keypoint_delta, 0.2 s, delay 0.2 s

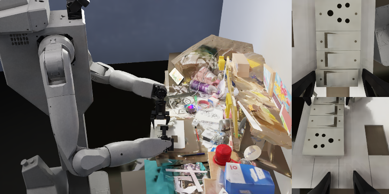R 99 1290 1420, 4 69 73, 100 -1 -5, 31. L 82 1279 1558, -2 94 -34, -100 0 6, 66. Base. Camera 1307, 0 56 83, 100 0 0

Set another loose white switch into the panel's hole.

R500505498506505497497505496 L504473497496499494506501501 B500500500
